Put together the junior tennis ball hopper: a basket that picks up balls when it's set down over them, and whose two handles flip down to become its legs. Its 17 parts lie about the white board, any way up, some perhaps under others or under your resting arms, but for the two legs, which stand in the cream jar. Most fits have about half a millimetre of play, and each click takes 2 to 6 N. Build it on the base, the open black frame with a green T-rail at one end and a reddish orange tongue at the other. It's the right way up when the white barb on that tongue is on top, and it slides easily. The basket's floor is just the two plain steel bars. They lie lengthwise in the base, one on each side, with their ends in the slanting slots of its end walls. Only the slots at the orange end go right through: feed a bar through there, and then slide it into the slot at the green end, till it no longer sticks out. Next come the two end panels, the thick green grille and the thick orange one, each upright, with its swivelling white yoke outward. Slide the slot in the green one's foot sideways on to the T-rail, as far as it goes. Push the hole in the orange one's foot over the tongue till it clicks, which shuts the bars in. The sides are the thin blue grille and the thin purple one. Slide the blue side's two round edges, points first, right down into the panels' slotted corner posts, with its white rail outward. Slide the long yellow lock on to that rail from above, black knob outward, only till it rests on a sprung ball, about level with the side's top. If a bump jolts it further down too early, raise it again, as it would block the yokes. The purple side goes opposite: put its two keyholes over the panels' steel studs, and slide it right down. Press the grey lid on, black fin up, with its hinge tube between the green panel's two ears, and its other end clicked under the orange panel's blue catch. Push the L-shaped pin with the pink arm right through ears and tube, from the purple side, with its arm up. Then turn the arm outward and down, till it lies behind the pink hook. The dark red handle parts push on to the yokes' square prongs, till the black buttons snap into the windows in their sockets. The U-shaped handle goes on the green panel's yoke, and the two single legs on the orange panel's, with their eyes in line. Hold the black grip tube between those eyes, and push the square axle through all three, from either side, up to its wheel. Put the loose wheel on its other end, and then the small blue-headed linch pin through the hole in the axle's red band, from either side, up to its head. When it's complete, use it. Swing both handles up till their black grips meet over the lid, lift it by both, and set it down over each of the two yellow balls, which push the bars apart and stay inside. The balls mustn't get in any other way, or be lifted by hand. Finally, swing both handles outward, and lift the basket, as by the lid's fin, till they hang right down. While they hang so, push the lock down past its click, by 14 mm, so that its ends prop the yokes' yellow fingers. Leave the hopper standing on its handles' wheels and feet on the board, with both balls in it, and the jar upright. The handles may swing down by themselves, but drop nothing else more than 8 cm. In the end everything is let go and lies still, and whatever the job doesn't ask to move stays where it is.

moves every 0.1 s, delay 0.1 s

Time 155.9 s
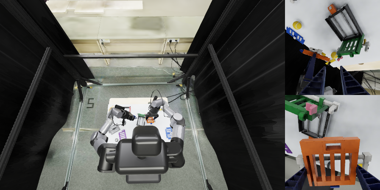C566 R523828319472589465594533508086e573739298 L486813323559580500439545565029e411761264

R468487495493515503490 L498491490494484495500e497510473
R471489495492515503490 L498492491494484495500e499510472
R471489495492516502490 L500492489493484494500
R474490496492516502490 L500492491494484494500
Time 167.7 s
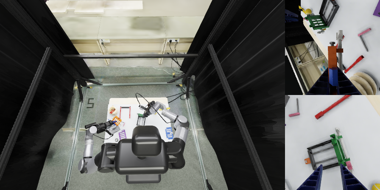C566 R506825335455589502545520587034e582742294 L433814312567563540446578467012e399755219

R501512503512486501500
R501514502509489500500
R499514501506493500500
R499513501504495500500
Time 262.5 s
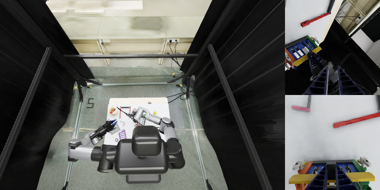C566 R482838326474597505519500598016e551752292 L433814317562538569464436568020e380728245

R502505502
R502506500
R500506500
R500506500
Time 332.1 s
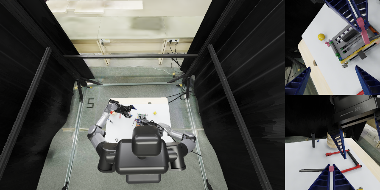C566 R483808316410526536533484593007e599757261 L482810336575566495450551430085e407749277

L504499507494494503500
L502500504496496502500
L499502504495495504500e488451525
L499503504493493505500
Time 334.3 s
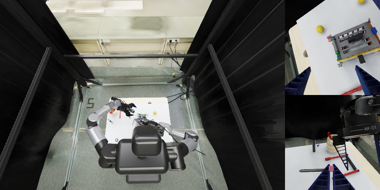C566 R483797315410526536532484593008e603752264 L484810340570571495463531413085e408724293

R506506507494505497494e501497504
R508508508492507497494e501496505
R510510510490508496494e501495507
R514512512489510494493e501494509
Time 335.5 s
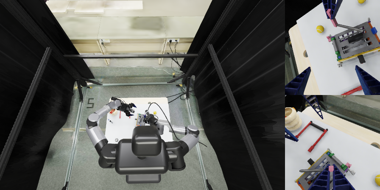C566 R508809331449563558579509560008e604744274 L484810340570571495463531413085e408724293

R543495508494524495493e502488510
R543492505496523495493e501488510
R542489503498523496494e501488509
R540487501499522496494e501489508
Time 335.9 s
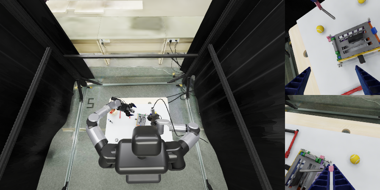C566 R528807335480572566597506523008e604739279 L484810340570571495463531413085e408724293

R536486501501519497493e501490507
R533486500502517497493e501491506
R529487499502515497493e500492505
R522488499502512498494e500494504
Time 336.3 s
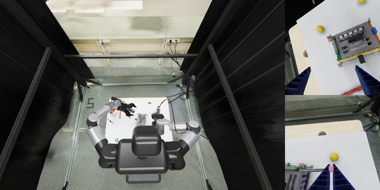C566 R544801336503571570600501494008e604735281 L484810340570571495463531413085e408724293

R516491499502508499493e501495502
R509495499501504499493e501497501
R504498499e500499501
hold
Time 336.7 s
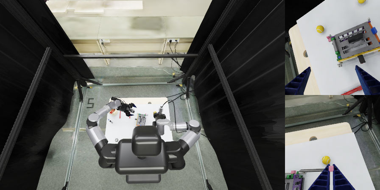C566 R550798336512570571599499484008e604734282 L484810340570571495463531413085e408724293

hold
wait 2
R494510500
R488520500
R483528499
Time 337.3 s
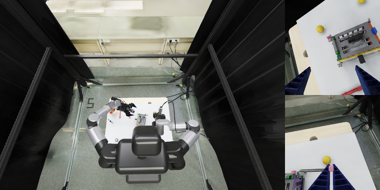C566 R548800336512569571599499484008e602735283 L484810340570571495463531413085e408724293

R482531499
R482532499
R489521499
R489521499
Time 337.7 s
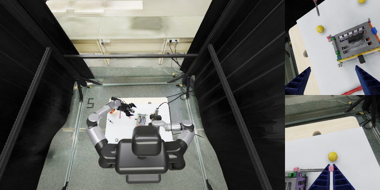C566 R541811336512570571599500484008e595743284 L484810340570571495463531413085e408724293

R485525501
R485527499
R489521499
R494512499
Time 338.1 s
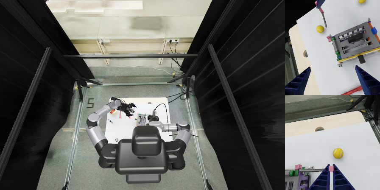C566 R535821336512570571599499484008e589749284 L484810340570571495463531413085e408724293

R494510500
R493510501
R492510499
R494509500
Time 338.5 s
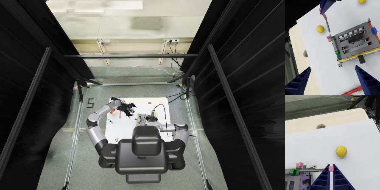C566 R533825336512570571599499484008e585752283 L484810340570571495463531413085e408724293

R495508500
R496507500
R496504499
R496504500
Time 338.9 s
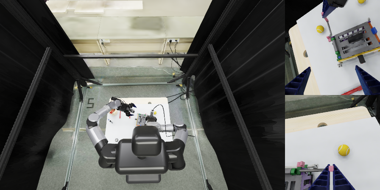C566 R531827336512570571599499484008e583754283 L484810340570571495463531413085e408724293

R495505500
R495504500
R497502500
hold
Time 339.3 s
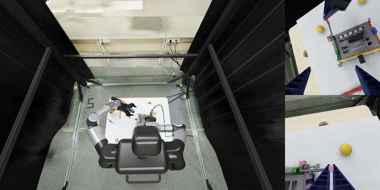C566 R529828336512570571599499484008e581754283 L484810340570571495463531413085e408724293

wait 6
R499501501
hold
hold
hold
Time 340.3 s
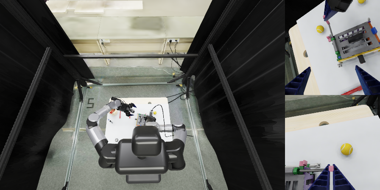C566 R529829336512570571599499484008e581755283 L484810340570571495463531413085e408724293

hold
hold
R500499500
hold
hold
hold
hold
R501499501
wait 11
R499500500
R499501499
R499501499
R500501499
R500500500
hold
R500501499
hold
hold
hold
hold
hold
R499501499
R498500500
R497500500
R496500501
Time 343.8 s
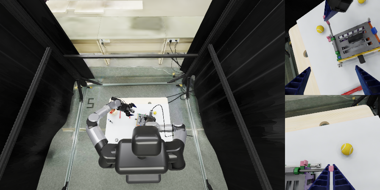C566 R528829336512570571599499484008e581755283 L484810340570571495463531413085e408724293

R496500501
R495500502
R495500501
R494500501
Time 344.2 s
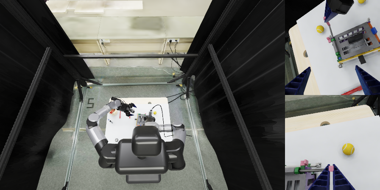C566 R527829336512570571599499484008e579755284 L484810340570571495463531413085e408724293

R494500501
R493500501
R493500501
R492500501
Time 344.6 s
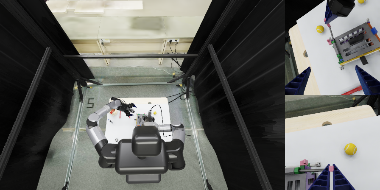C566 R525829337512569571599499484007e577756284 L484810340570571495463531413085e408724293

R493500501
R493499501
R492499501
R492500501
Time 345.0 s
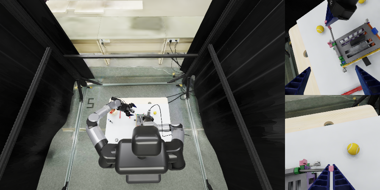C566 R523829337512570571599499484007e575756284 L484810340570571495463531413085e408724293

R493500502
R492500502
R492500501
R493500501
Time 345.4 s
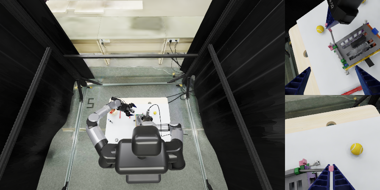C566 R520829338512569571599499484007e572757285 L484810340570571495463531413085e408724293

R493500501
R493500501
R493500501
R493500501
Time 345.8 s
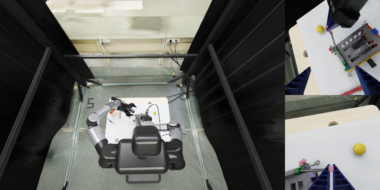C566 R518829338512569571599499484007e570757285 L484810340570571495463531413085e408724293

R492500500
R492500500
R493501501
R493501501
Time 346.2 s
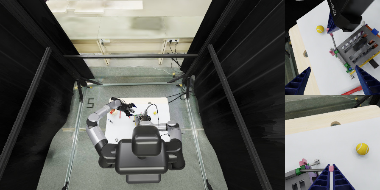C566 R515829338512569571599499484007e568758286 L484810340570571495463531413085e408724293

R493501500
R492501500
R494501500
R495501499
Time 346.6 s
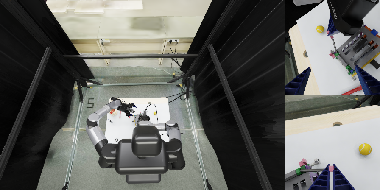C566 R513829339512569571599499484007e566758286 L484810340570571495463531413085e408724293

R497501499
R497501499
R498501499
R498501498
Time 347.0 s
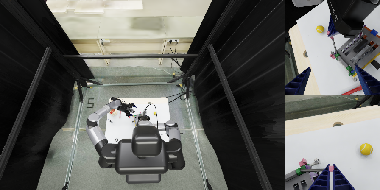C566 R512829339512569571599499484007e565758286 L484810340570571495463531413085e408724293

R498501498
R498501498
R498501498
R498501498
R499501501499496500494
R499501504499492500494
R502500505499490500494
R502500505500490500494
R502500506500491500494
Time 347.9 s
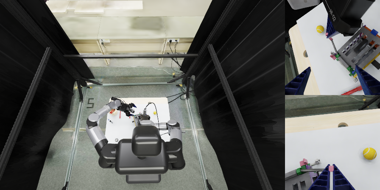C566 R512829341505570571600499493007e569756287 L484810340570571495463531413085e408724293

R502500506500491499494
R502500506500491499494
R502500506500490500494
R503500507500490500494
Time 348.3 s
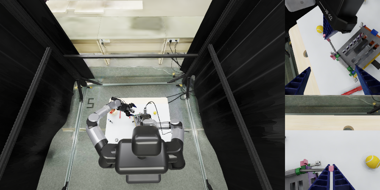C566 R512829343494570571600499509007e575752288 L484810340570571495463531413085e408724293

R503499507500491499494
R503499507500491499494
R502499507500491500494
R503499505500495500494
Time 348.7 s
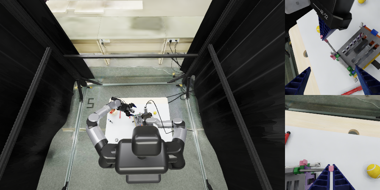C566 R512829346484570569597499523007e580749290 L484810340570571495463531413085e408724293

R501498502
R500499501
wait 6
R500499501
R499498501500499499494
R499499501
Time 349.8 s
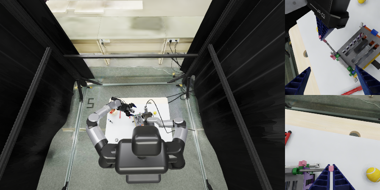C566 R512829347482570569597499526007e581747290 L484810340570571495463531413085e408724293

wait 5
R499500499
R498500499
R498500499
hold
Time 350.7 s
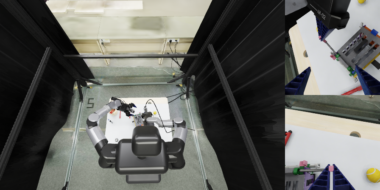C566 R512829346482570569596498526007e581747291 L484810340570571495463531413085e408724293

hold
hold
R501500500
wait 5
R500500500
R499500500
R497500500
R496500499
R495500499
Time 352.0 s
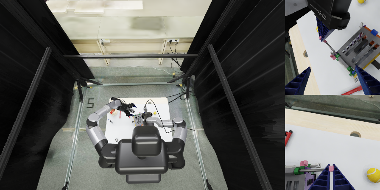C566 R512829346483570569596498526007e581747291 L484810340570571495463531413085e408724293

R495499499
R495500499
R494500499
R493500499
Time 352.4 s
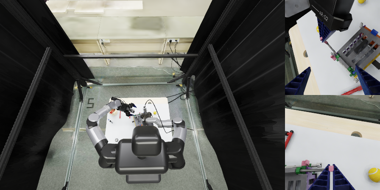C566 R510829346483570569597498526007e579748291 L484810340570571495463531413085e408724293

R492500498
R492500498
R491500498
R492500498
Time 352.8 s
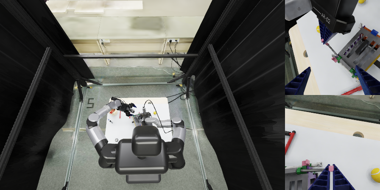C566 R508828346483570569597498526007e578748291 L484810340570571495463531413085e408724293

R493501497
R493501498
R492501498
R500500500
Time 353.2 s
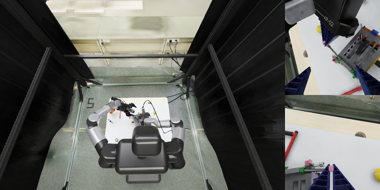C566 R505828345483570569597498526007e576749291 L484810340570571495463531413085e408724293

R500500500
hold
hold
hold
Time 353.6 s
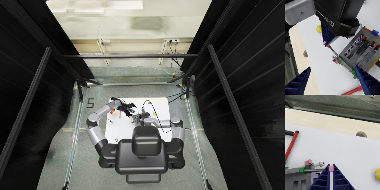C566 R505829345483570569597498526007e576749291 L484810340570571495463531413085e408724293

hold
R501500502500498500494
R503500504500496500494
R506500505501496500494
R506500505501496500494
R506500505500495499494
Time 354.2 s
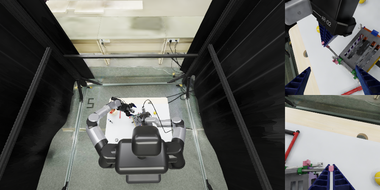C566 R506829346479570568595499531007e578748291 L484810340570571495463531413085e408724293

R507500505500496499494
R504499504
R502500501
hold
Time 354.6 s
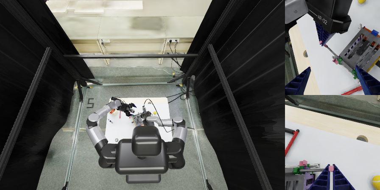C566 R507829348476570567594498535007e580746292 L484810340570571495463531413085e408724293

hold
R501499501
R500498502
R500498502
hold
hold
hold
hold
R501500500
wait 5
R500500499
hold
hold
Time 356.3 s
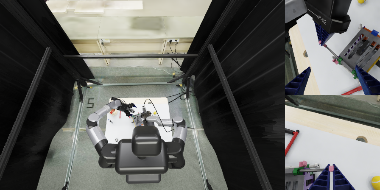C566 R508828348476570567594498535007e580745292 L484810340570571495463531413085e408724293

hold
hold
R499500500
R499501500
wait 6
R500500499
R500500499
hold
hold
hold
R499500500
R499500500
R497500499
R496500499
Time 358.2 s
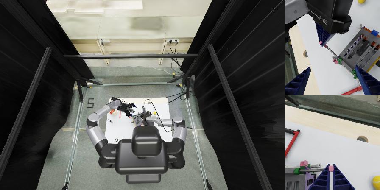C566 R507828347476570567594498535008e580746292 L484810340570571495463531413085e408724293

R495500499
R496500500
R496500500
R496500499
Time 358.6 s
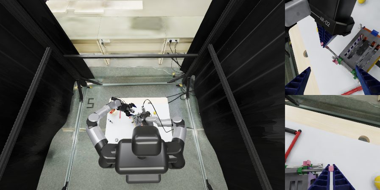C566 R505828347476570567594498535008e578746292 L484810340570571495463531413085e408724293

R495500499
R495500499
R494500498
R493500498
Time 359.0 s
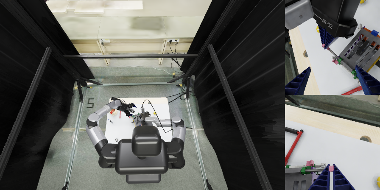C566 R503828346476570567594498535007e577747292 L484810340570571495463531413085e408724293

R494500499
R495500499
R494500498
R494500498
